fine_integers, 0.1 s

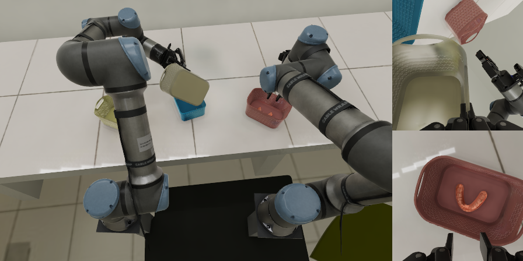R 441 -300 175, 2 12 -99, -24 -96 -12, 35. L 544 61 218, -50 -86 -14, 63 -47 62, 3. Camera -160 -6 940, 49 3 -87, 3 -100 -1
44092,-30012,17506,-30024,3628,-115,3502,54355,6130,21787,17975,3367,-10401,343

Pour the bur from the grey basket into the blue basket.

44121,-30014,17509,-30023,3627,-112,3459,55598,7038,21180,16932,3537,-11237,52
